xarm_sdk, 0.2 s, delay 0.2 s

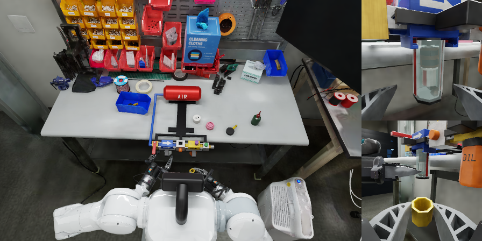R 298 -52 -76, 56 83 1, 83 -56 1, 23. L 383 103 -55, 91 -42 0, -42 -91 0, 70. Camera -143 2 1061, 56 2 -83, 5 -100 1
right.set_servo_cartesian([297.6, -52.0, -76.3, 33.8, -89.4, -158.1])
right.set_gripper_position(255)
left.set_servo_cartesian([382.6, 102.9, -55.5, -114.4, -89.8, -90.4])
left.set_gripper_position(777)

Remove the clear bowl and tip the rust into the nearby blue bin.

right.set_servo_cartesian([297.6, -52.0, -76.4, 36.4, -89.3, -160.6])
right.set_gripper_position(3)
left.set_servo_cartesian([392.6, 91.7, -54.2, 48.5, -89.3, -246.1])
left.set_gripper_position(783)
